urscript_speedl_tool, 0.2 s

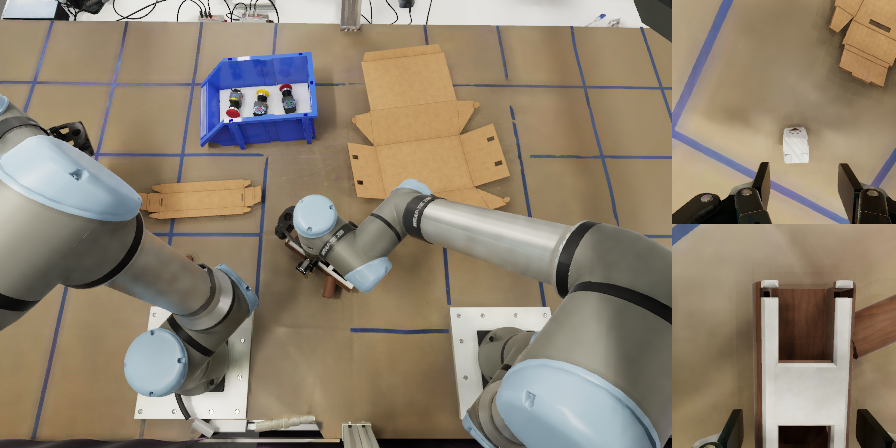R -30 917 214, 0 100 0, 59 0 81, 78. L -604 860 387, 0 100 -1, 48 -1 -88, 50. Camera 959, 1 95 31, 100 -1 0

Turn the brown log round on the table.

speedl(in_tool([-0.002, 0.000, -0.001, 0.03, 0.00, 0.00]), a=5) # right
rq_move(146) # right
speedl(in_tool([0.000, 0.000, 0.000, 0.00, 0.00, 0.00]), a=5) # left
rq_move(107) # left
